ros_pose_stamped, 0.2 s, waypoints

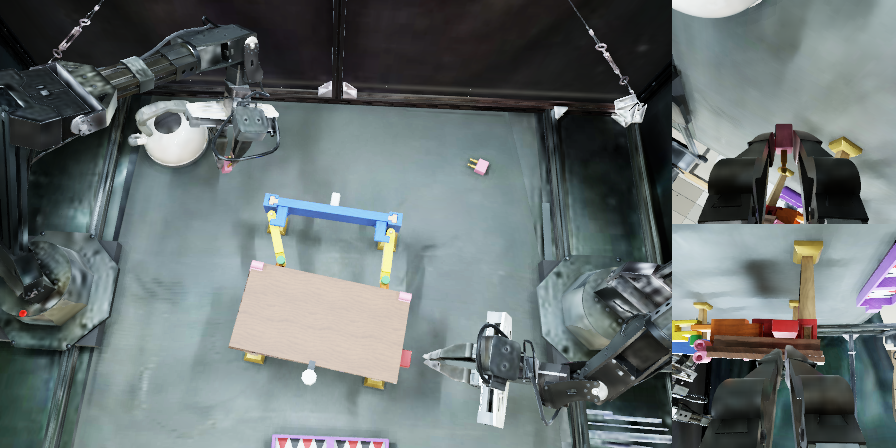R -102 -161 138, 14 86 -50, -99 15 0, 0. L 233 191 83, -60 18 -78, 29 -86 -42, 13. Camera -184 -12 924, 35 0 -94, 4 -100 1
right_pose: {position: {x: -0.1015, y: -0.1607, z: 0.1378}, orientation: {x: -0.563, y: 0.656, z: 0.325, w: 0.382}}
right_gripper: {position: 0.0000}
left_pose: {position: {x: 0.2327, y: 0.1913, z: 0.0827}, orientation: {x: -0.920, y: -0.209, z: 0.289, w: 0.162}}
left_gripper: {position: 0.0134}

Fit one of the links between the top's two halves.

right_pose: {position: {x: -0.1015, y: -0.1608, z: 0.1378}, orientation: {x: -0.563, y: 0.657, z: 0.325, w: 0.382}}
left_pose: {position: {x: 0.2177, y: 0.2049, z: 0.0941}, orientation: {x: -0.904, y: -0.290, z: 0.252, w: 0.187}}
left_gripper: {position: 0.0000}
